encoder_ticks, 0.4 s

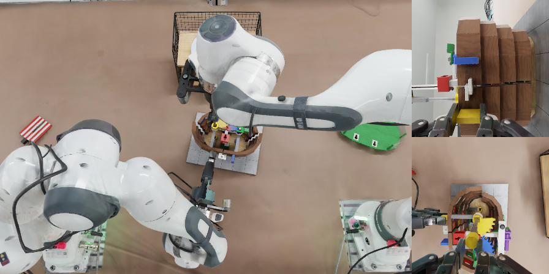R joints 46 13 15 -101 -3 113 -16, 308 12 280, 0 -2 -100, 98 -20 0, 18. L joints -64 42 -32 -133 109 71 -73, 213 32 120, 97 -26 5, 6 2 -100, 28. Camera -41 28 1065, 32 2 -95, -1 -100 -3
2573,2201,2216,903,2014,3331,1869,18,1322,2525,1681,539,3293,2852,1223,28

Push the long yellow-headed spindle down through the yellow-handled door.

2575,2205,2214,882,2005,3354,1873,0,1322,2525,1681,539,3293,2852,1223,0
